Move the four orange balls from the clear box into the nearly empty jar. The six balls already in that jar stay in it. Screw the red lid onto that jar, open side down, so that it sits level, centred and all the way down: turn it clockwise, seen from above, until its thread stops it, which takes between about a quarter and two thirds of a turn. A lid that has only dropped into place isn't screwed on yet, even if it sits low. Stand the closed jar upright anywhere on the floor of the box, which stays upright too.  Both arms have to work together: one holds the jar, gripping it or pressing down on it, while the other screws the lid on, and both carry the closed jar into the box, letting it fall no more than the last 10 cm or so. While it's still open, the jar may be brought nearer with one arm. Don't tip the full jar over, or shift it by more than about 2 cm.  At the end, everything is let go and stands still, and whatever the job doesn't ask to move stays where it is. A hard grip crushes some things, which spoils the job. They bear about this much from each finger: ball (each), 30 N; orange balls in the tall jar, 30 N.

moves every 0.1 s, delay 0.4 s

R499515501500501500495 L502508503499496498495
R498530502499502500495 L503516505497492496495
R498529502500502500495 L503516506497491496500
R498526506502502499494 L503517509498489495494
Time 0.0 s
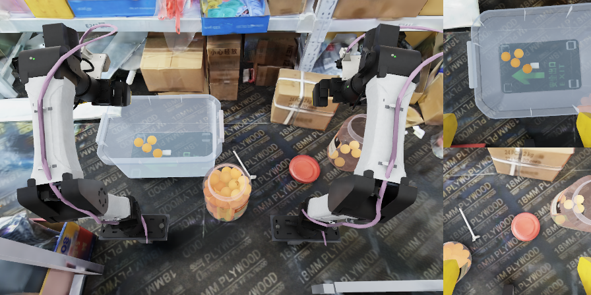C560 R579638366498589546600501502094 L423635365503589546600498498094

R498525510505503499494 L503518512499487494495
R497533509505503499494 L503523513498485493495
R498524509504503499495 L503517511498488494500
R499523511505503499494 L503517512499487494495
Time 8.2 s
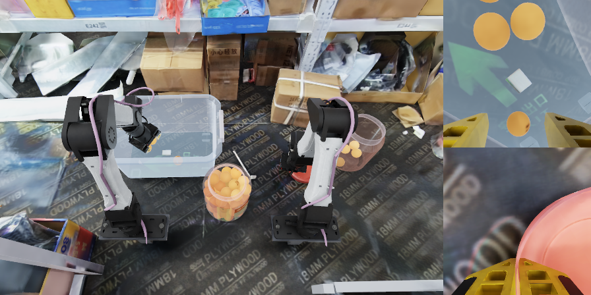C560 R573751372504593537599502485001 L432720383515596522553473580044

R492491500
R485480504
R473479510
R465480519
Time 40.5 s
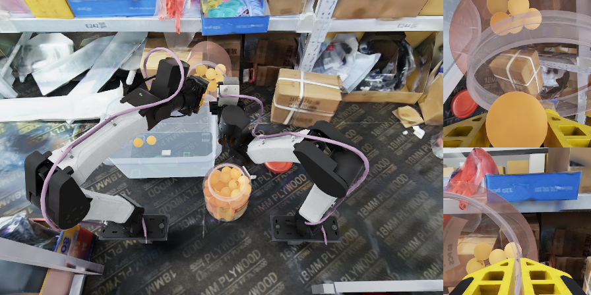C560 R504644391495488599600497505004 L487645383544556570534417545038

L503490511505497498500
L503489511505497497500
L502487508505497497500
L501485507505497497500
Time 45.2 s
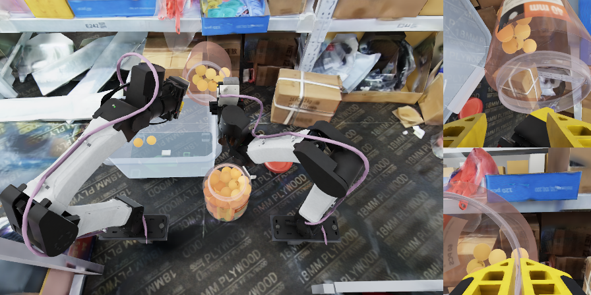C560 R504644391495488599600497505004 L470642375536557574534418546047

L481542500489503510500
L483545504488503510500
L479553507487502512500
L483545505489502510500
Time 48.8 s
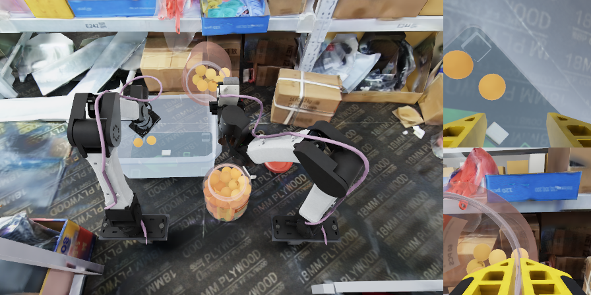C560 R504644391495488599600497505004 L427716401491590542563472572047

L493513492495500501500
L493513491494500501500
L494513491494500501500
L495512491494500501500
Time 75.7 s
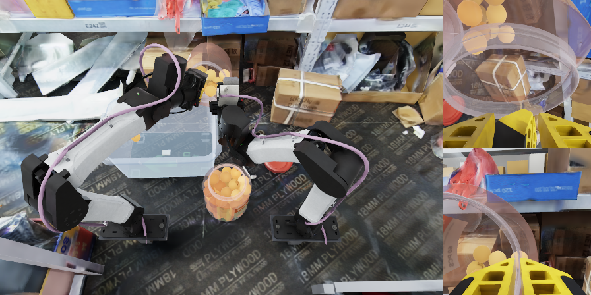C560 R504644391495488599600497505003 L485634381544547576528412539046

L467539489491499516500
L468536492492499516500
L466536495492499517500
L461541496492498520500
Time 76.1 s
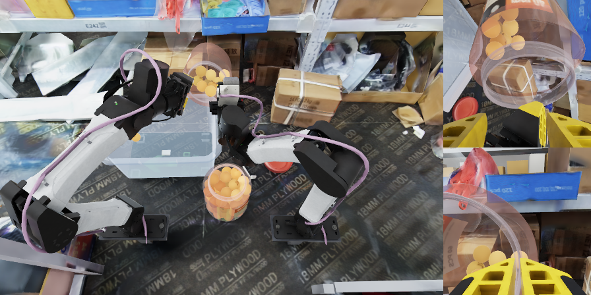C560 R504644391495488599600497505003 L473639375536555575536417543046

L470535496493499516500
L471536498493499517500
L469536502493498519500
L464541505492497521500
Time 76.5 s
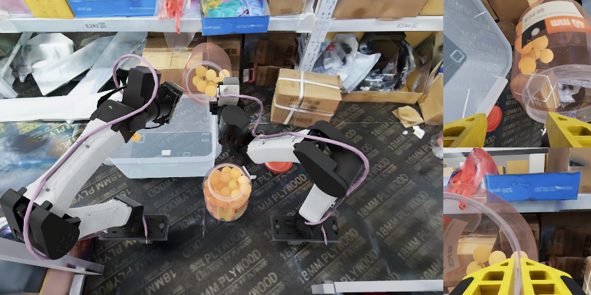C560 R504644391495488599600497505003 L464647375527563573545425548046

L464546508491496522500
L464548511491496523500
L466545512493496522500
L466542514494496522500
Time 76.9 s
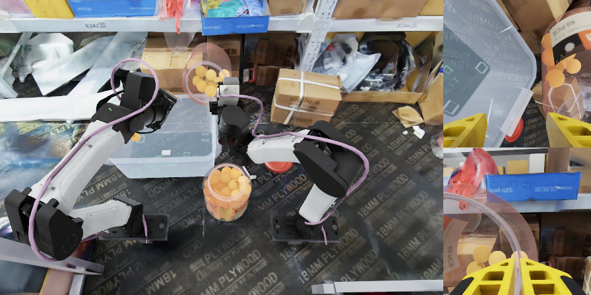C560 R504644391495488599600497505003 L457655375517569570554433552046

L465541514494496523500
L466539515494496522500
L464540514494496523500
L463540513494496523500
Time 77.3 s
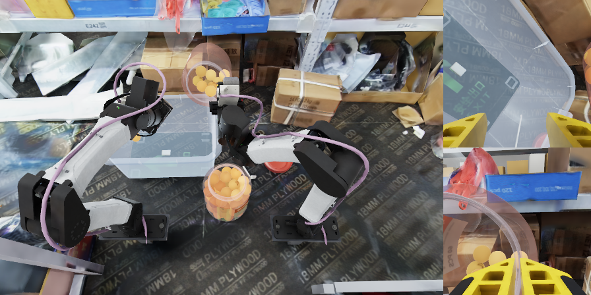C560 R504644391495488599600497505003 L449669378502576565563449558046

L464539512494496523500
L463539512494496522500
L462538512495496521500
L461539511495495521500
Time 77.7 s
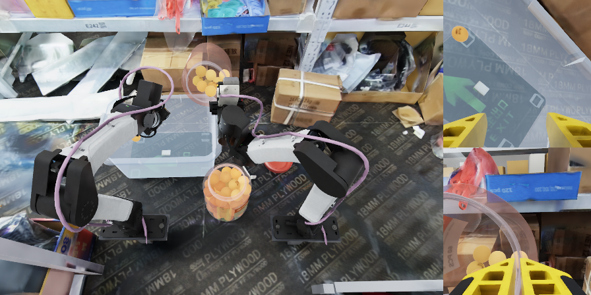C560 R504644391495488599600497505003 L442680384487578561570464562046

L468530507496496517500
L469529507496497517500
L466530507496497516500
L462537508495496517500
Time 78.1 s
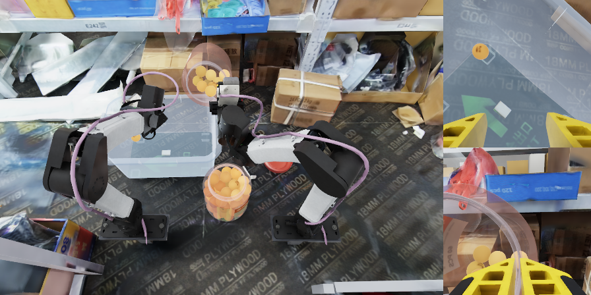C560 R504644391495488599600497505003 L434692388472578556573479565046

L467532503494496515500
L468531503495497514500
L468528504496498513500
L466530503496497512500
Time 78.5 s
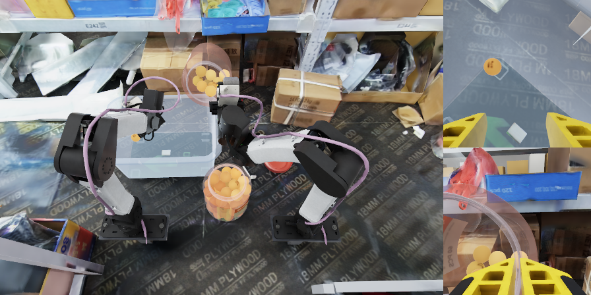C560 R504644391495488599600497505003 L427701392461575554573489567046

L468530500495497512500
L476521498496498510500
L480517497496498509500
L481516496496498508500
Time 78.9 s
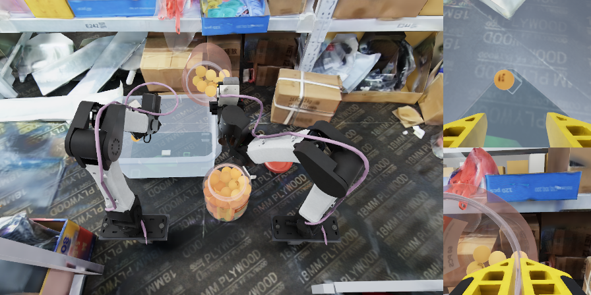C560 R504644391495488599600497505003 L419710396454572552573497569046

L481518495495498507500
L482518494494497507500
L483515494495497506500
L484514495495497506500
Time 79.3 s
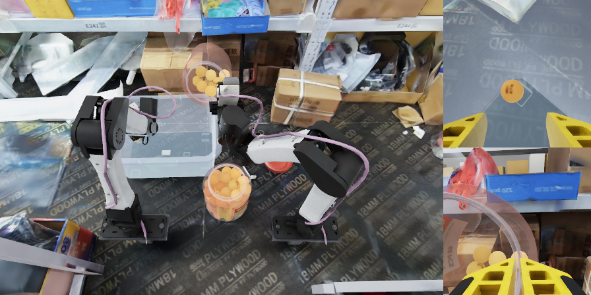C560 R504644391495488599600497505003 L415714398450569552573501569046

L484512496496498506500
L484513497496497506500
L486511496496498506500
L488509495496498505500
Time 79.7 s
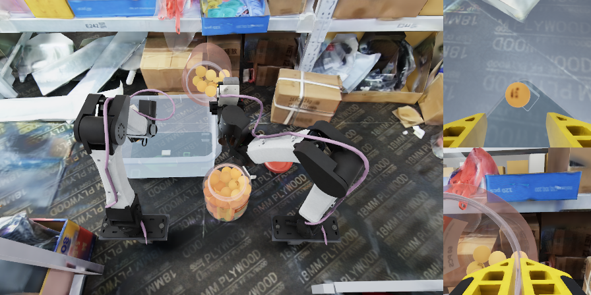C560 R504644391495488599600497505003 L413718398448569550572504569046

L489507494496498505500
L490507493496497504500
L490508492496497504500
L490508492496497504500
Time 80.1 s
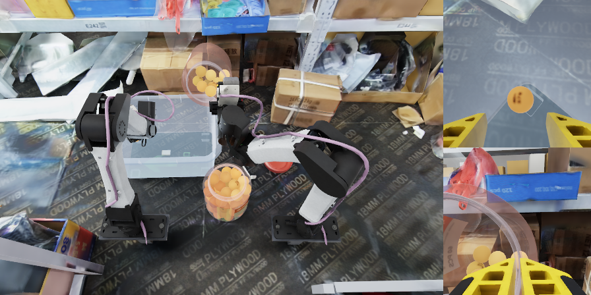C560 R504644391495488599600497505003 L411720399447568550572505569046

L491507493496498503500
L494504495497498502500
L497501497
L500501498
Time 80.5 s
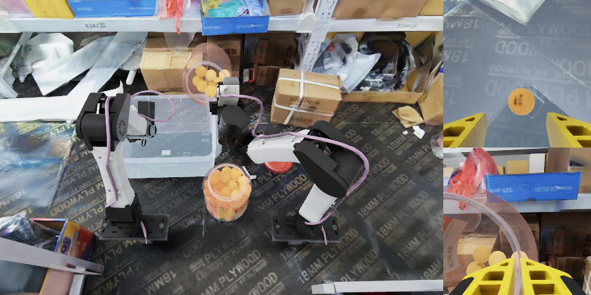C560 R504644391495488599600497505003 L410720398446568549572507569046

L501502498
L501502498
L501502499
hold
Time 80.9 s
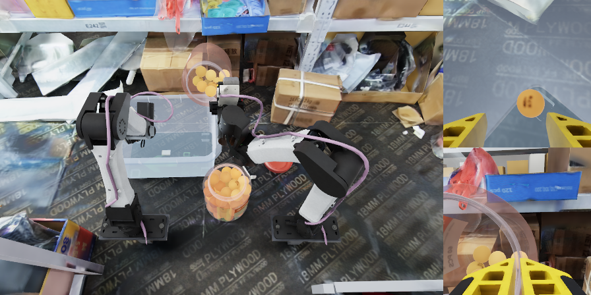C560 R504644391495488599600497505003 L409721397443567548570509571046

hold
hold
hold
hold
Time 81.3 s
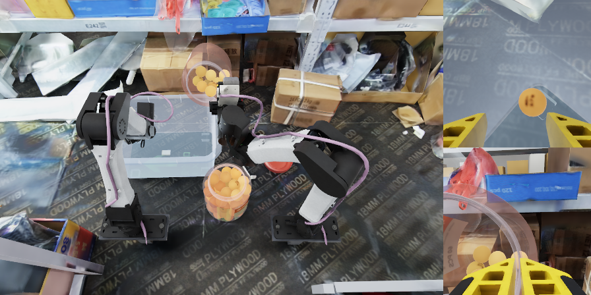C560 R504644391495488599600497505003 L408721397443568547570510570046

L500505503504498501500
L499509505508495502500
L498515508513490504500
L496516511519486505500
L496515515523484507500
L495513518526483507500
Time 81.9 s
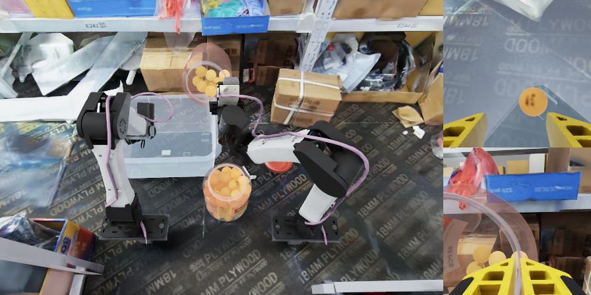C560 R504644391495488599600497505003 L408723397442567546569511571046

L495509516524485506500
L497506513521488505500
L498503509517491503500
L499502507514493503500
